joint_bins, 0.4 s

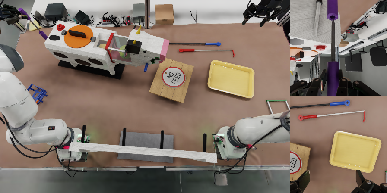R joints -2 -2 -2 -95 3 89 1, 533 -544 446, -8 5 -100, -7 -100 -4, 84. L joints 6 34 47 -76 -81 70 -65, 659 721 434, 39 -83 -41, 91 42 2, 22. Camera -85 10 1040, 35 2 -94, 0 -100 -2

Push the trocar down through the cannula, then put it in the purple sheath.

128 128 128 128 128 128 128 255 127 129 128 125 128 130 131 0
